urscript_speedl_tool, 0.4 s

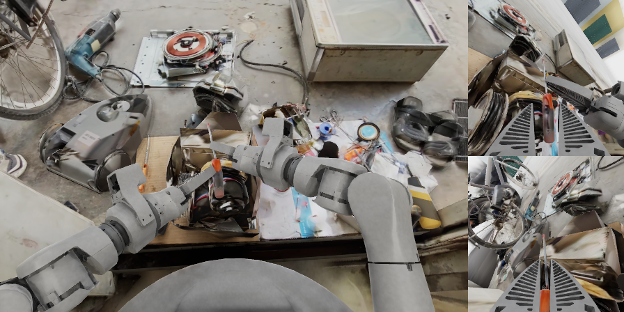R -41 582 352, -66 53 54, 70 70 16, 15. L -72 568 265, 50 52 69, 71 -70 2, 46. Camera 827, 0 87 49, 100 0 0

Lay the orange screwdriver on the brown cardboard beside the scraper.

speedl(in_tool([0.000, 0.003, -0.002, -0.01, 0.00, 0.00]), a=5) # right
rq_move(255) # right
speedl(in_tool([-0.006, 0.005, 0.085, 0.00, -0.01, 0.00]), a=5) # left
rq_move(154) # left
